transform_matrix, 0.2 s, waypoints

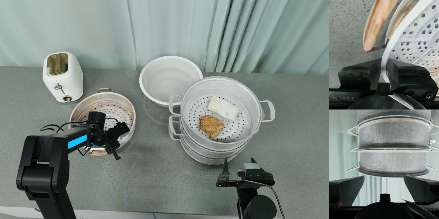R 245 -257 234, 98 0 -18, 0 100 0, 83. L 375 192 68, 23 -28 -93, 84 55 4, 8. Camera -5 -17 949, 54 1 -84, 0 -100 -1
right matrix: -0.177 -0.004 0.984 0.245 -0.006 1.000 0.003 -0.257 -0.984 -0.005 -0.177 0.234; gripper: 0.083
left matrix: -0.498 0.837 0.227 0.375 0.788 0.546 -0.284 0.192 -0.361 0.038 -0.932 0.068; gripper: 0.008

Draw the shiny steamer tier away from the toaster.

right matrix: -0.177 -0.005 0.984 0.245 -0.006 1.000 0.004 -0.257 -0.984 -0.005 -0.177 0.234
left matrix: -0.504 0.842 0.193 0.360 0.783 0.540 -0.310 0.184 -0.365 -0.005 -0.931 0.067; gripper: 0.000
